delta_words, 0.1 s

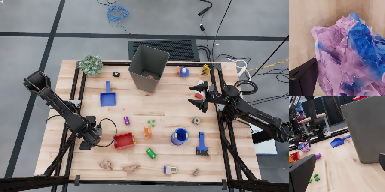R 254 859 381, -97 9 21, 22 25 94, 80. L -300 1002 189, -1 100 0, -4 0 -100, 65. Camera 1031, 0 92 40, 100 0 0

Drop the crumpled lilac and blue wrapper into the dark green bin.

R right 0 L right 1 close 41
